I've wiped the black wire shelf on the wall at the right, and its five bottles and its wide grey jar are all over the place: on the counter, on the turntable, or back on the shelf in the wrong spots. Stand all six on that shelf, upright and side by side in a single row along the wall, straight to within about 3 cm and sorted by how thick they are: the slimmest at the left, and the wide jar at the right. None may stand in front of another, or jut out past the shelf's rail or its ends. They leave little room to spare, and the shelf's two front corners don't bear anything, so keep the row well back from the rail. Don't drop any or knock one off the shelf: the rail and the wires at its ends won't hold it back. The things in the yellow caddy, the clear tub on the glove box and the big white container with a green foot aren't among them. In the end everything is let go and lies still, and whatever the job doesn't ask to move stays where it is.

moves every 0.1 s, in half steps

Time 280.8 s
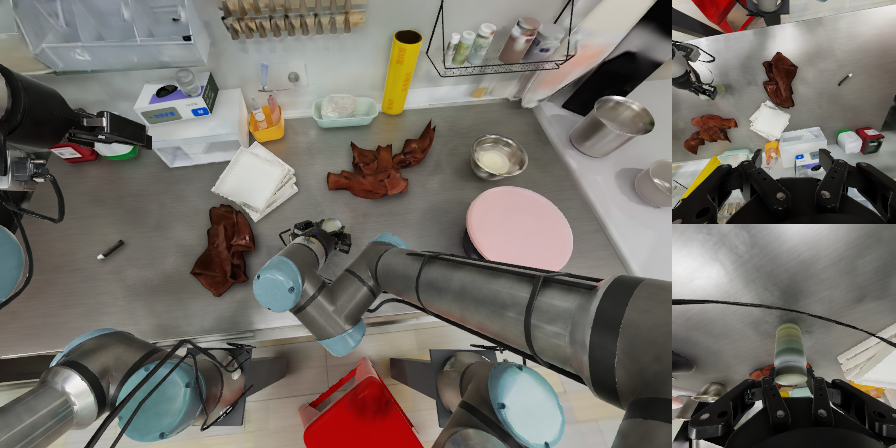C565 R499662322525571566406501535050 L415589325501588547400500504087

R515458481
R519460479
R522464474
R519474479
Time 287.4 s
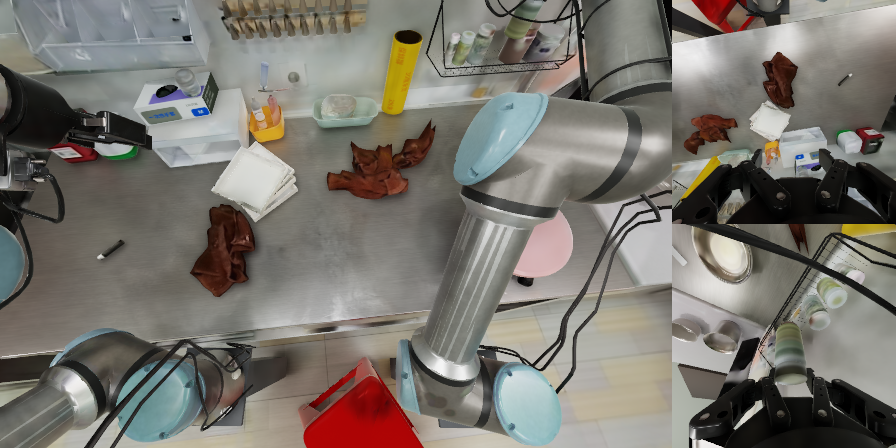C565 R626593449557572540441501581050 L415589325501588547400500504087

R494536534
R494536534
R495532529
R496534525
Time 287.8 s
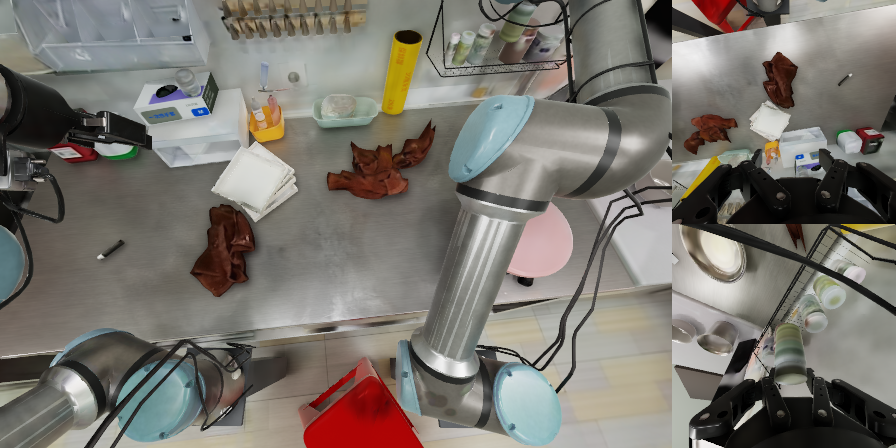C565 R625597453557572540441501581050 L415589325501588547400500504087

R496536523
R495538521
R495540521
R495542521
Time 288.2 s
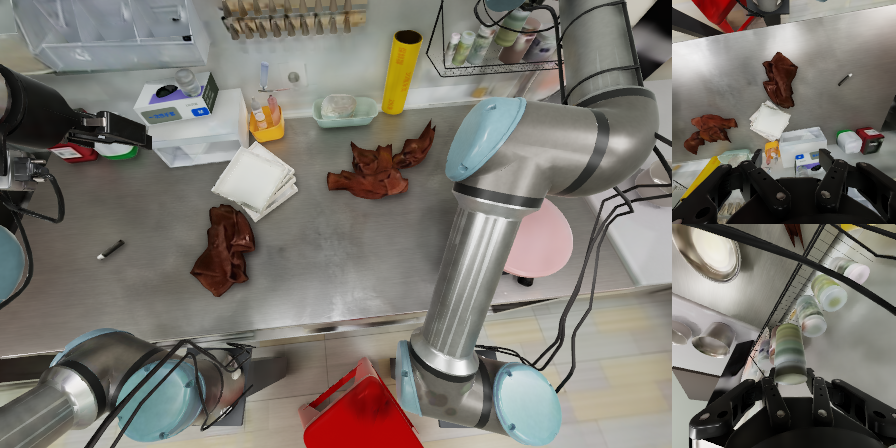C565 R625602456557572540441501581050 L415589325501588547400500504087

R497538517
R496538515
R496540511
R497546509
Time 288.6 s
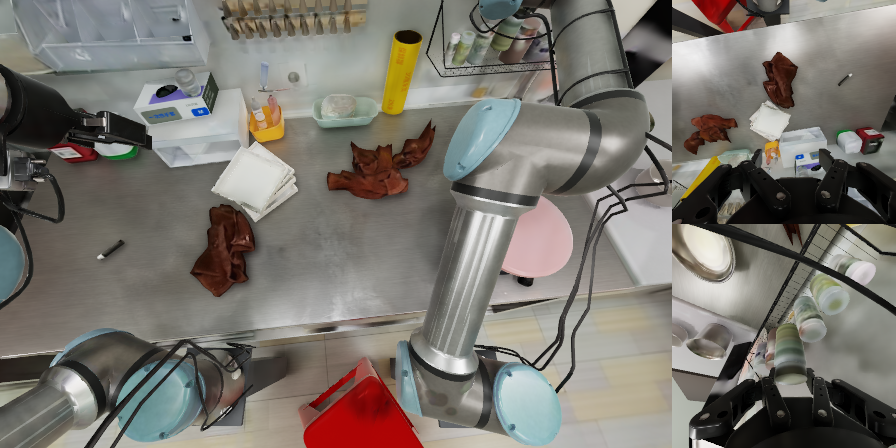C565 R625606458557572540441501581050 L415589325501588547400500504087

R497550507
R497550507500500498490
R497552507
R497544505
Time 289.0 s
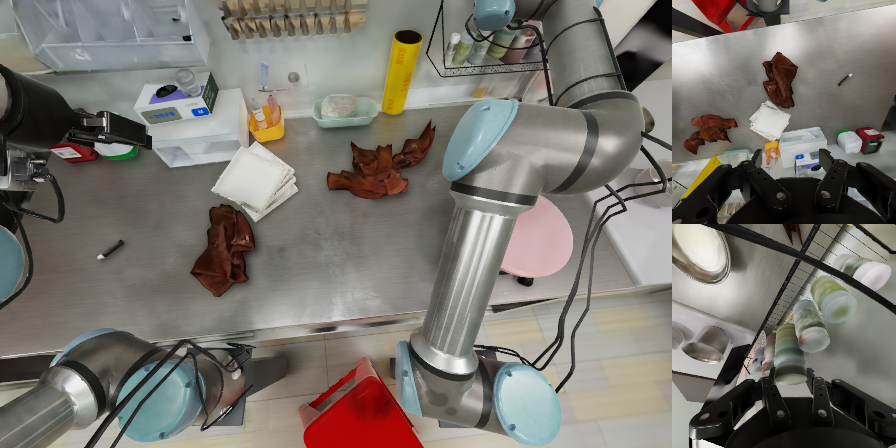C565 R625612459557572540441501581050 L415589325501588547400500504087

R496538503
R498530502
R498526500
R498522500
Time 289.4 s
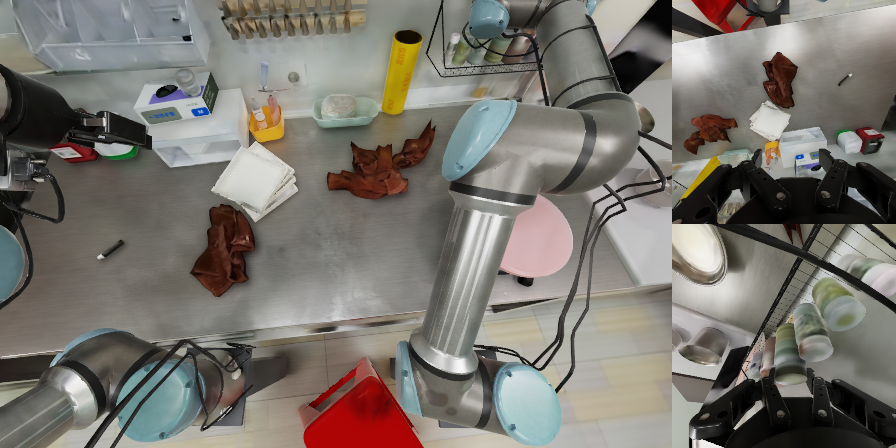C565 R625616459557572540441502581050 L415589325501588547400500504087

R498518500
R498514500
R498510500
R498506500500500500514
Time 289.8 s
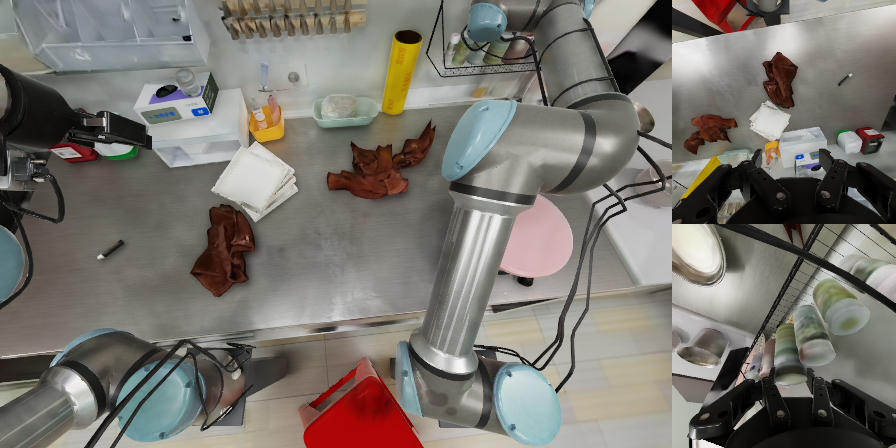C565 R625617459557572540441502581050 L415589325501588547400500504087

R498504498500500500509
R498502498500500500509
R498502498500500500509
R498500498500500500508
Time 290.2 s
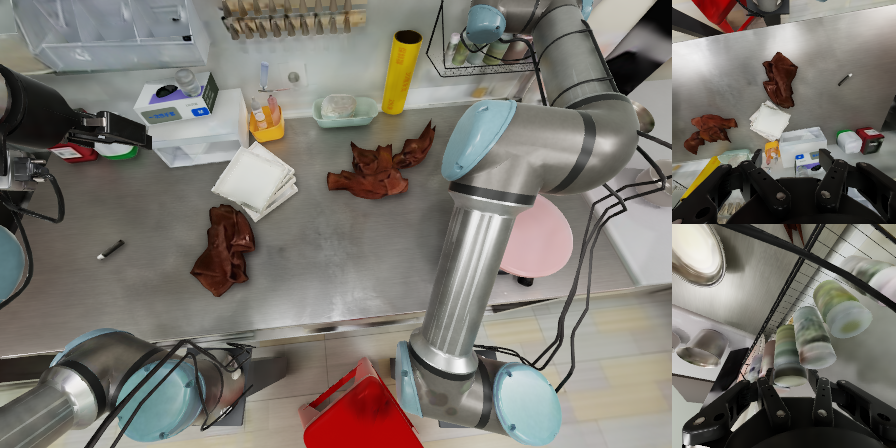C565 R625618459557572540441502581060 L415589325501588547400500504087

hold
R500494500
R500494500
R500496500
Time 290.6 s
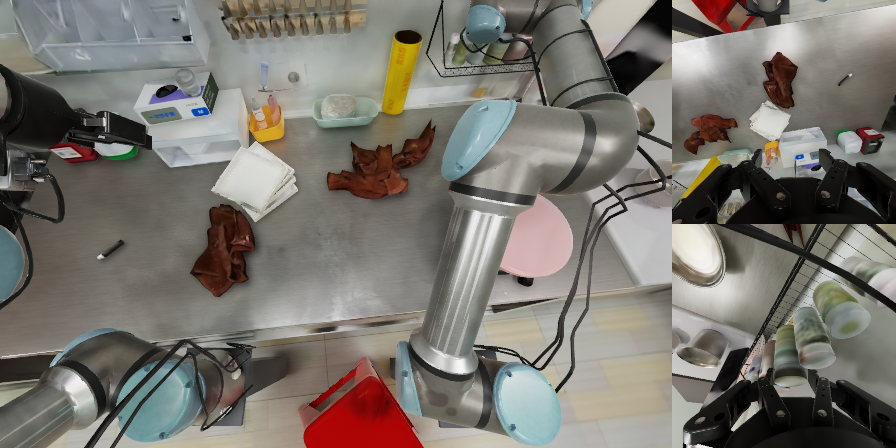C565 R624618459557572540441502581059 L415589325501588547400500504087

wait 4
R500488502
R500476502
R500466500
R500464500
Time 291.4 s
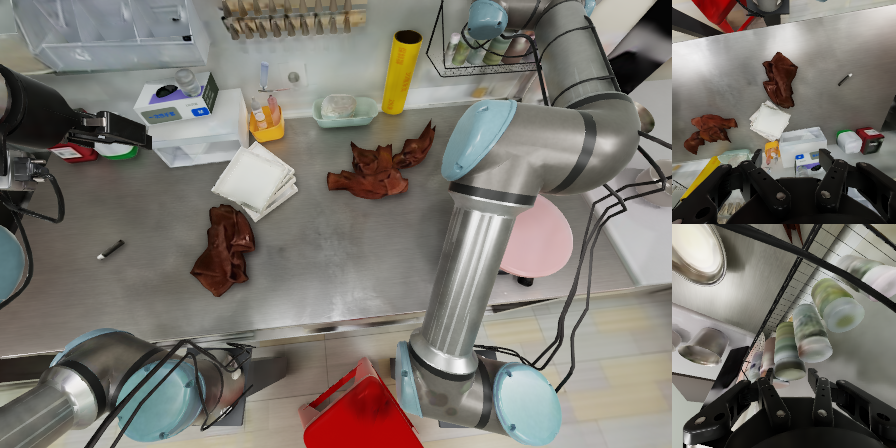C565 R624615459557571540441501581059 L415589325501588547400500504087

R502462498
R501460496
R501466494
R502470489
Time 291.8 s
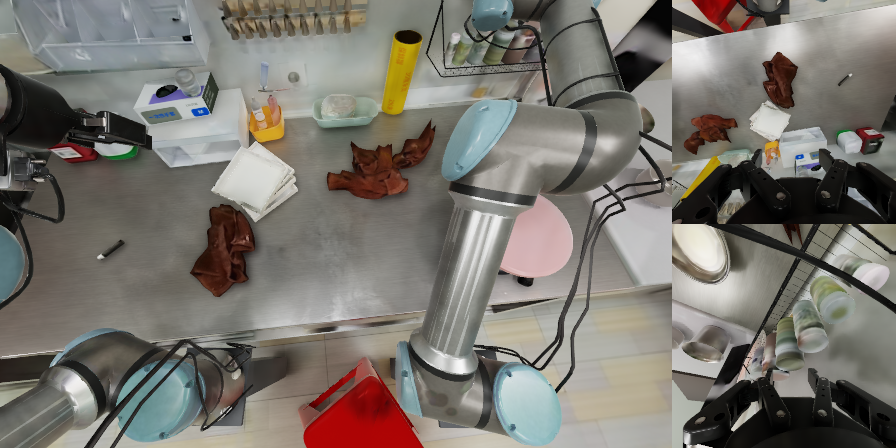C565 R624611459557571540441502581059 L415589325501588547400500504087

R502476489500500500528
R502482487500500500528
R502488489500500500528
R503496491498500500528
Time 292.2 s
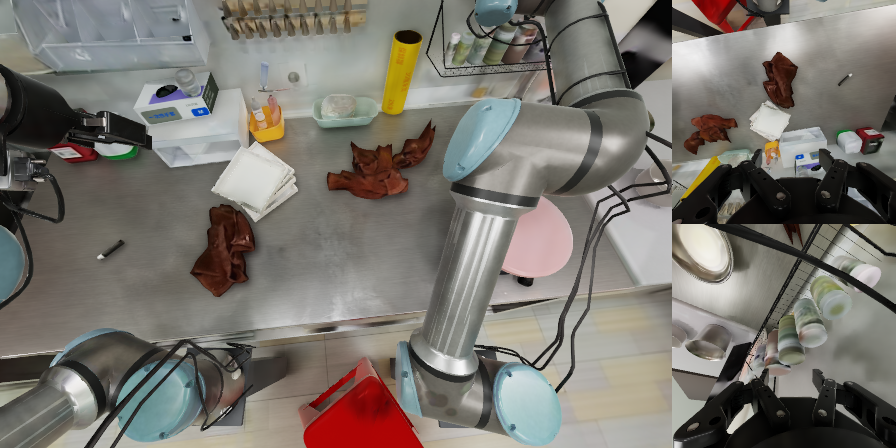C565 R624608457557571541441501581079 L415589325501588547400500504087

R503500495498500500515
hold
hold
hold
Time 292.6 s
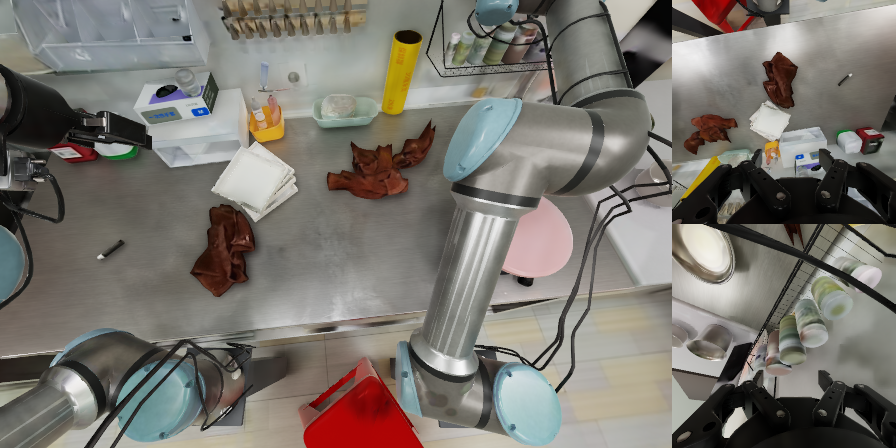C565 R624608457557571540441502581087 L415589325501588547400500504087

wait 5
R499500496500496500500
R500494486496488503500
R499484470493474507500
R495470446491458510500
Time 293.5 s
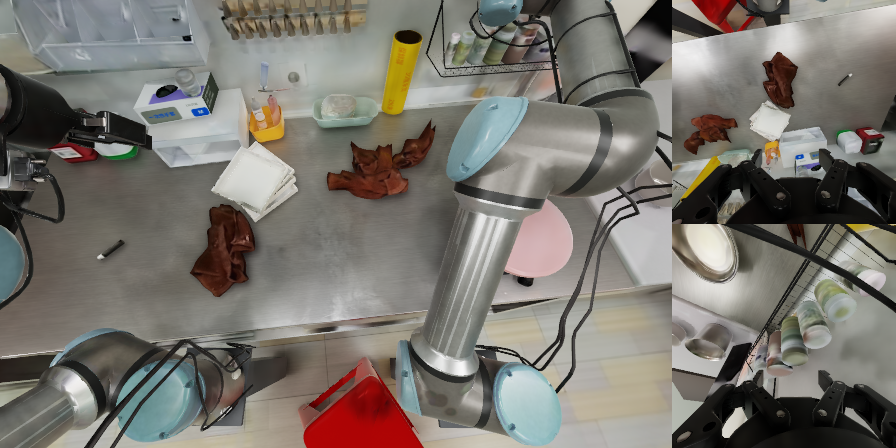C565 R625608456554573542437502578087 L415589325501588547400500504087

R487460423490442512500
R477454398492428512500
R463450378493418509500
R450448362499414506500
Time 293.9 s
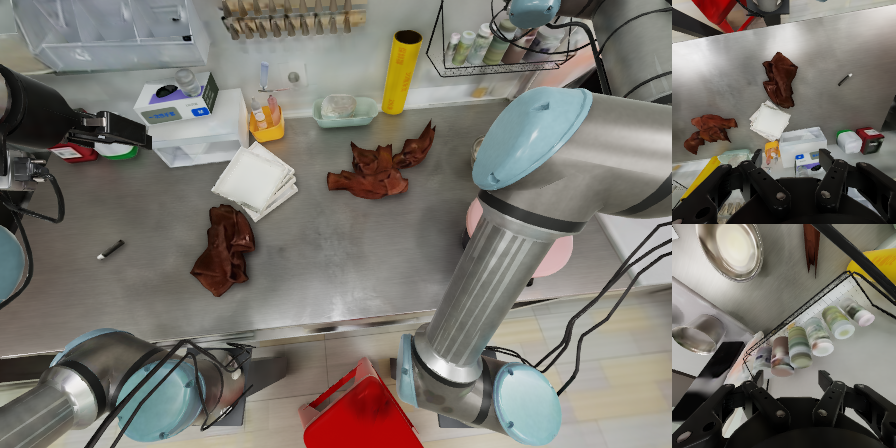C565 R623603445538577551418502558087 L415589325501588547400500504087

R439450356505414503500
R433454359508420501500
R436462373510430498500
R447472402510448498500
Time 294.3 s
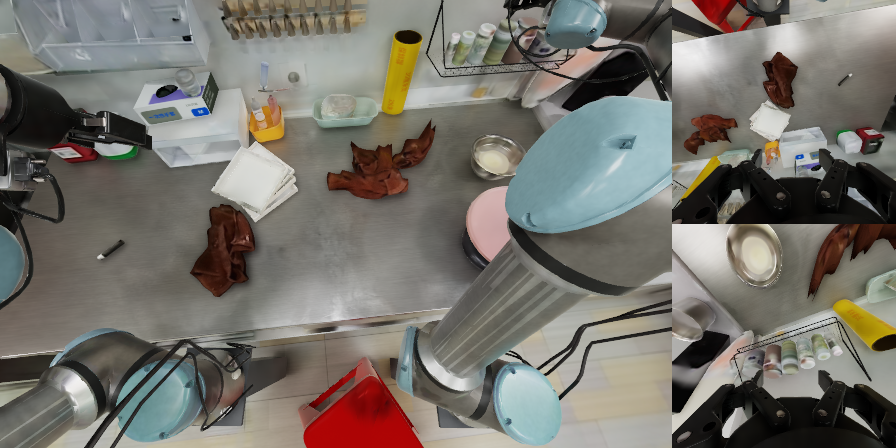C565 R616597429517576562404500527087 L415589325501588547400500504087

R464482433508466499500
R477490461506480499500
R488494480504490499500
R494496489
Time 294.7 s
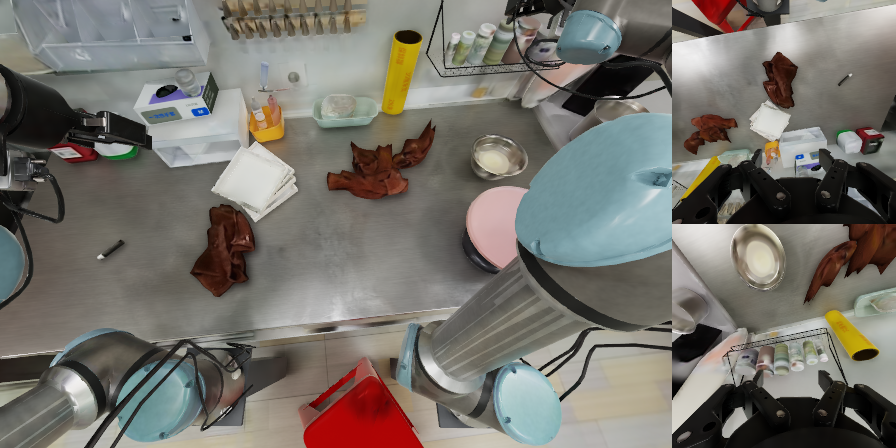C565 R612596423511575566401500516087 L415589325501588547400500504087

R497496494
R497498496
hold
hold
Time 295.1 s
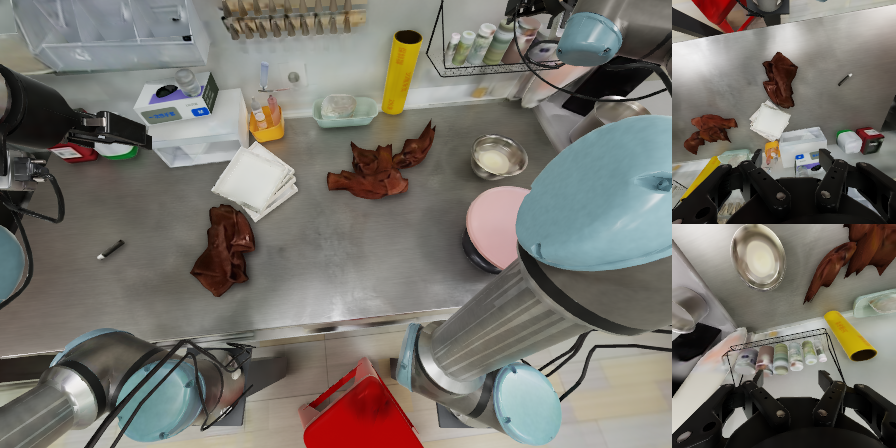C565 R612596422510574566401500516087 L415589325501588547400500504087

hold
hold
hold
hold
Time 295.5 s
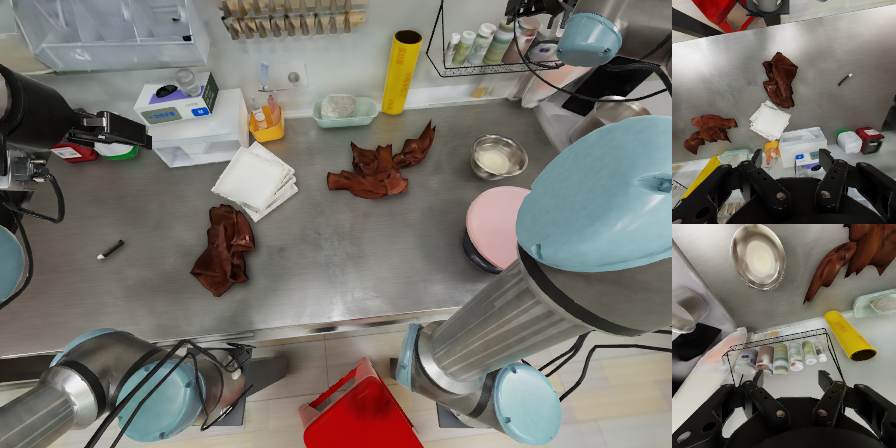C565 R612595422510574566401500516087 L415589325501588547400500504087

hold
hold
hold
hold
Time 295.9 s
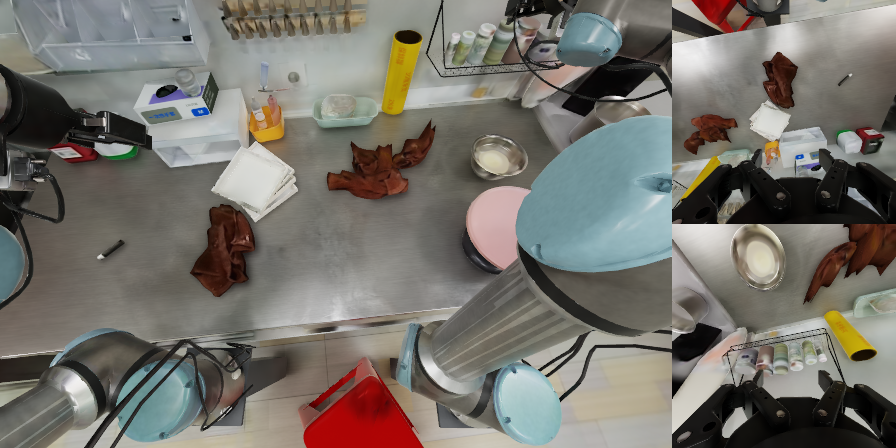C565 R612595422510574566401500516087 L415589325501588547400500504087

hold
hold
hold
hold
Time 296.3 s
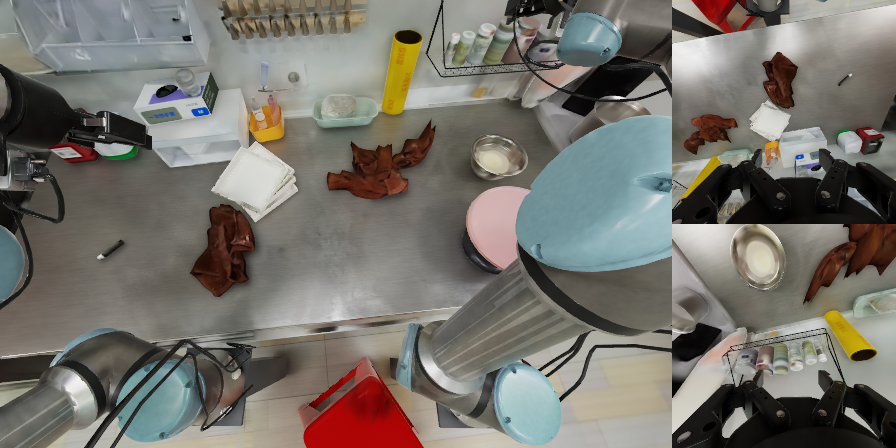C565 R612596422510574566401500516087 L415589325501588547400500504087

done
